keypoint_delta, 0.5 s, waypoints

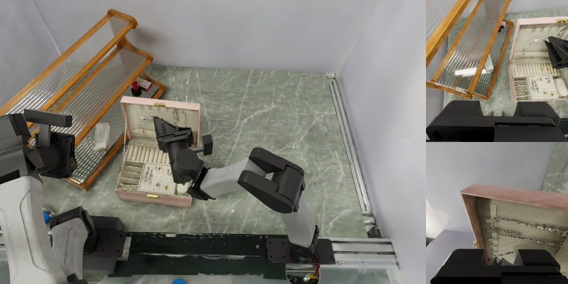R -136 719 502, -24 -13 96, 1 99 13, 12. L -326 683 332, 11 77 62, 99 -1 -17, 16. Camera 922, 4 85 52, 100 -4 0

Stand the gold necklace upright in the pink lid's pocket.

R511494508506544509502535497 L500500500504500499496500501
